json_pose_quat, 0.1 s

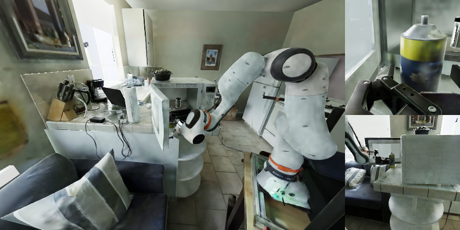R 674 -19 409, 81 -58 -4, -59 -81 0, 85. Camera 269 670 775, 46 -79 -41, -86 -51 1
{"arm": {"position": [0.674, -0.019, 0.409], "rotation": [0.213, 0.685, -0.222, 0.660], "gripper": 0.085}}

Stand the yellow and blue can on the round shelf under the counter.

{"arm": {"position": [0.686, -0.018, 0.404], "rotation": [0.202, 0.694, -0.209, 0.659], "gripper": 0.045}}
